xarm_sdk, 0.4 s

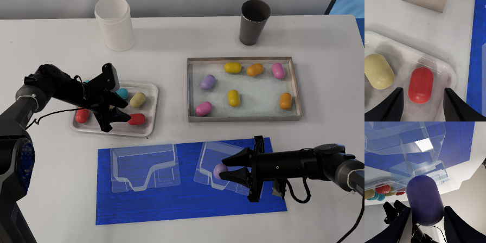R 228 -96 118, 8 87 -48, -94 23 26, 31. L 402 166 78, 6 -63 -77, -96 -25 13, 39. Camera 9 1 855, 42 1 -91, 0 -100 -1
right.set_servo_cartesian([227.9, -96.4, 118.5, 152.0, 56.7, -127.4])
right.set_gripper_position(260)
left.set_servo_cartesian([402.4, 165.9, 77.6, 170.3, -38.2, -69.1])
left.set_gripper_position(336)

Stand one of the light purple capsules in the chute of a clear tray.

right.set_servo_cartesian([226.6, -99.2, 111.8, 150.7, 56.3, -128.7])
right.set_gripper_position(224)
left.set_servo_cartesian([401.1, 165.0, 63.3, 170.2, -38.1, -69.0])
left.set_gripper_position(332)
